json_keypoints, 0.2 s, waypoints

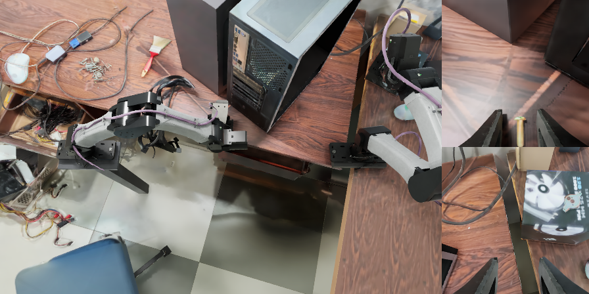R 240 -510 215, 68 -33 -65, -45 -89 -2, 32. L 146 12 5, 81 -3 -59, -4 -100 -1, 26. Camera -287 -6 979, 30 1 -95, 1 -100 -1
{"right": {"points": [158.3, -470.6, 293.8, 252.0, -487.0, 216.1, 228.4, -533.4, 214.8]}, "left": {"points": [49.3, 15.1, 75.3, 145.4, -11.5, 4.8, 147.4, 34.5, 5.2]}}

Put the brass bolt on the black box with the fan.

{"right": {"points": [126.9, -437.9, 284.7, 216.8, -458.9, 203.8, 191.8, -504.2, 204.3]}, "left": {"points": [44.0, 24.6, 116.3, 138.2, -5.8, 44.7, 142.5, 40.3, 45.6]}}
